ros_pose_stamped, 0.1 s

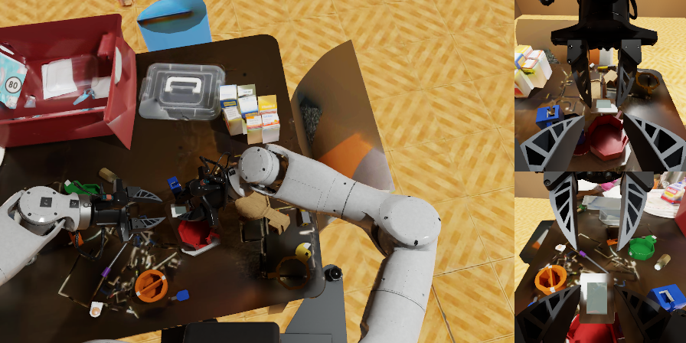R 368 158 223, -20 81 -56, 97 24 1, 33. L 355 212 251, 21 -78 -58, -97 -25 0, 50. Camera 69 -40 1194, 38 2 -92, 1 -100 -1
right_pose: {position: {x: 0.3681, y: 0.1576, z: 0.2226}, orientation: {x: -0.540, y: -0.697, z: -0.294, w: 0.369}}
right_gripper: {position: 0.0330}
left_pose: {position: {x: 0.3551, y: 0.2125, z: 0.2509}, orientation: {x: 0.704, y: -0.545, z: 0.361, w: 0.278}}
left_gripper: {position: 0.0497}

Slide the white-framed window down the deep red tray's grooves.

right_gripper: {position: 0.0000}
left_pose: {position: {x: 0.3560, y: 0.2067, z: 0.2449}, orientation: {x: 0.707, y: -0.544, z: 0.356, w: 0.279}}
left_gripper: {position: 0.0495}
